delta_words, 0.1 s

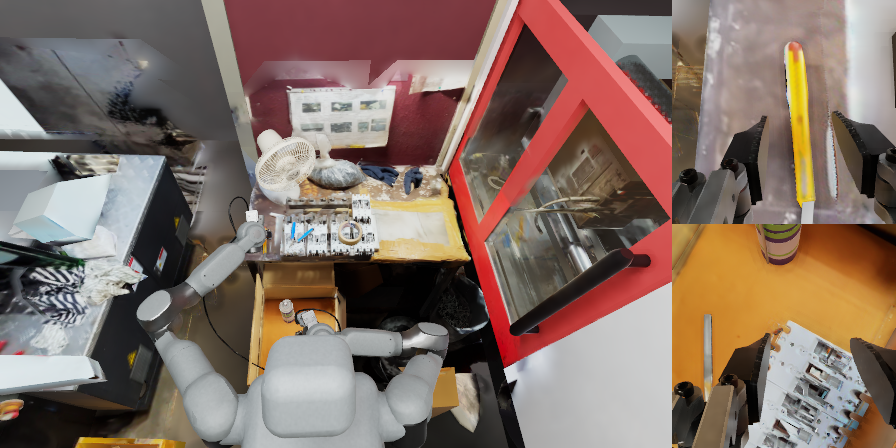R -80 1335 416, -17 92 36, 87 -3 49, 51. L -274 1240 775, -6 87 50, 99 0 12, 39. Camera 1283, 2 83 56, 100 -3 0

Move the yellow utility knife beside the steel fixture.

R left 34 down 44 near 34 tipnear 4 ccw 2 tipright 2 close 13 L right 0 tipaway 0 close 1
